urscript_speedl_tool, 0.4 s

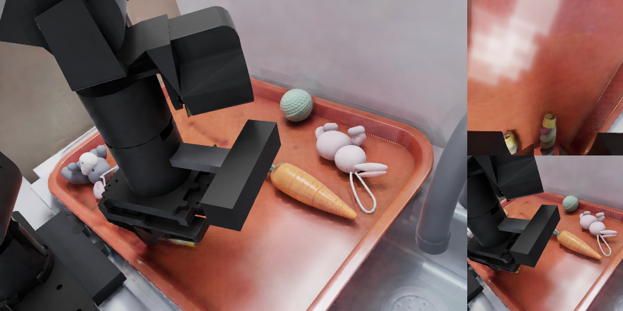R -166 326 279, -2 100 0, -40 0 -92, 30. Camera 347, -16 66 74, 97 24 0

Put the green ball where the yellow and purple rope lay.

speedl(in_tool([0.002, -0.015, -0.071, 0.02, 0.07, -0.09]), a=5)
rq_move(154)
